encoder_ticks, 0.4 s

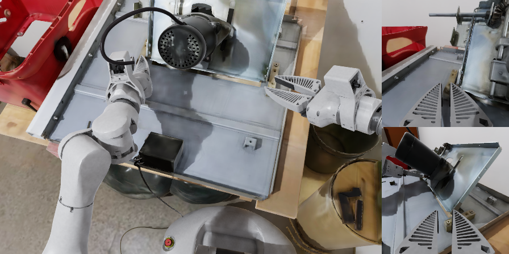R joints -35 -51 -32 -101 46 -36 33, 658 -54 203, 51 75 -42, 83 -56 0, 32. L joints 55 21 2 -116 -51 60 47, 711 323 185, 87 21 -45, 24 -97 0, 18. Camera 230 29 827, 42 15 -90, 17 -98 -9
1647,1469,1686,902,2574,1638,2425,32,2674,2285,2072,726,1466,2729,2577,18

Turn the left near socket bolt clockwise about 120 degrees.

1647,1469,1686,902,2574,1638,2425,34,2675,2284,2072,727,1466,2728,2575,12
